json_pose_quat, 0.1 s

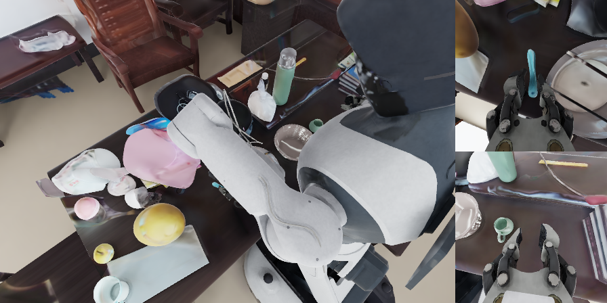R 230 -480 133, 86 14 -50, 17 -99 0, 35. L 277 195 103, 50 26 -83, 28 -95 -13, 20. Camera 15 410 982, 38 -33 -87, -65 -76 0
{"right": {"position": [0.230, -0.480, 0.133], "rotation": [0.041, -0.862, -0.074, -0.500], "gripper": 0.035}, "left": {"position": [0.277, 0.195, 0.103], "rotation": [0.102, -0.949, -0.117, -0.274], "gripper": 0.020}}

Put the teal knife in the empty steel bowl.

{"right": {"rotation": [0.040, -0.862, -0.074, -0.500]}, "left": {"position": [0.284, 0.160, 0.115], "rotation": [0.080, -0.954, -0.043, -0.285], "gripper": 0.000}}
